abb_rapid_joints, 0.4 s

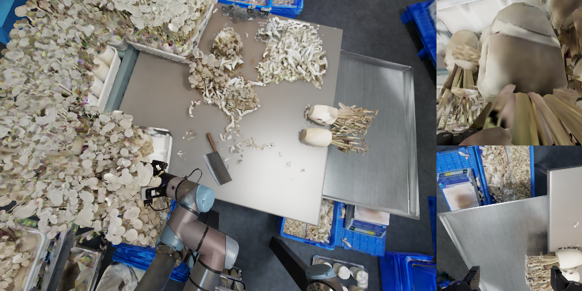R joints 45 -128 110 -94 -70 -41, 370 -358 428, 49 -1 -87, 0 100 -1, 87. L joints 86 -124 133 -80 -28 -107, 231 660 308, -9 89 -44, -100 -8 5, 70. Camera 334 371 1026, 16 8 -98, 38 -92 -1
T_ROB_R: MoveAbsJ [45.1,-127.7,109.5,-93.5,-70.2,-40.7], vmax, fine, tool0;
T_ROB_R: g_MoveTo 87.1;
T_ROB_L: MoveAbsJ [86.2,-123.8,132.6,-80.2,-28.0,-107.2], vmax, fine, tool0;
T_ROB_L: g_MoveTo 69.8;

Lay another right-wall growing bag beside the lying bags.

T_ROB_L: MoveAbsJ [80.4,-112.6,121.2,-81.1,-34.0,-89.3], vmax, fine, tool0;
T_ROB_L: g_MoveTo 30.2;
